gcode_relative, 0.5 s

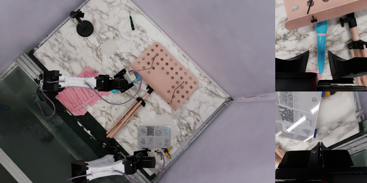R 144 -415 67, 35 -20 -92, -50 -86 -1, 0. L 384 -33 70, 62 -18 -77, -28 -96 0, 61. Camera 326 -212 1408, 5 6 -100, 71 -71 -1

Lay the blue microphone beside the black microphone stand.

T1 G91 G1 X-3.0 Y8.5 Z-40.4 A0.0 B0.1 C-0.1 S0.0
T2 G91 G1 X-2.5 Y-5.7 Z-43.2 A0.3 B0.3 C-0.7 S61.9
